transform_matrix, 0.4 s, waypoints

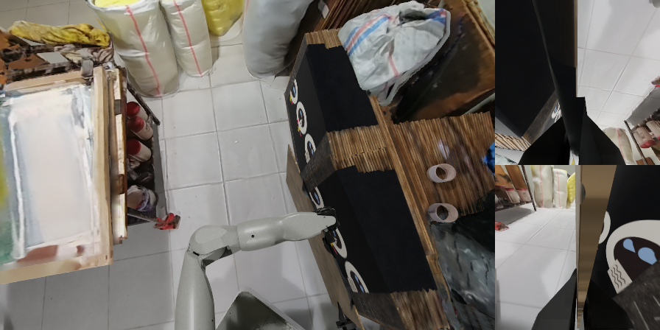R 405 -176 338, 63 72 -28, 77 -64 9, 6. L 641 159 610, 15 6 -99, -78 62 -9, 6. Base. Camera 381 304 1716, 25 20 -95, 57 -82 -3
right matrix: 0.114 0.765 0.634 0.405 0.272 -0.638 0.721 -0.176 0.956 0.090 -0.280 0.338; gripper: 0.006
left matrix: -0.605 -0.781 0.154 0.641 -0.784 0.618 0.056 0.159 -0.139 -0.087 -0.987 0.610; gripper: 0.006
base: 0.000 0.000 0.000

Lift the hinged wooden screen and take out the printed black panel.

right matrix: 0.203 0.765 0.612 0.402 0.177 -0.643 0.745 -0.254 0.963 -0.043 -0.266 0.300; gripper: 0.000
left matrix: -0.622 -0.780 0.068 0.667 -0.767 0.624 0.150 0.053 -0.159 0.041 -0.986 0.580; gripper: 0.000
